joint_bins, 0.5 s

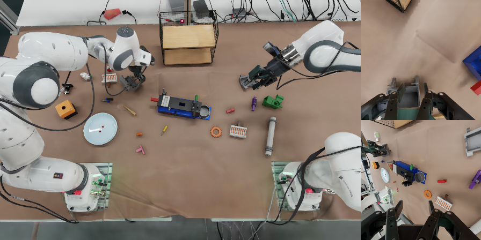R joints -85 43 102 -144 -3 134 19, 384 -271 254, -21 60 -77, 1 -79 -61, 60. L joints -7 29 -18 -114 16 139 18, 541 286 71, -3 6 -100, -80 -60 -2, 44. Camera -57 34 1055, 33 2 -94, -1 -100 -2

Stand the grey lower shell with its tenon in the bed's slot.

128 128 128 128 128 128 128 182 128 132 129 127 130 134 124 135
